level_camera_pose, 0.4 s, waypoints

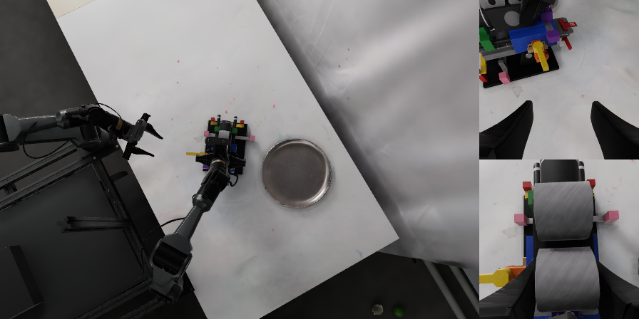R -56 1308 238, 5 86 51, 100 0 -10, 48. L -287 1277 257, 70 64 -31, -40 0 -91, 59. Camera 1442, 0 99 16, 100 0 0
R486827309505586551600500490048 L428819314570564469460500409059

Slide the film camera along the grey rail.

R487822313507582556599499489034 L428820315570564470460501408060
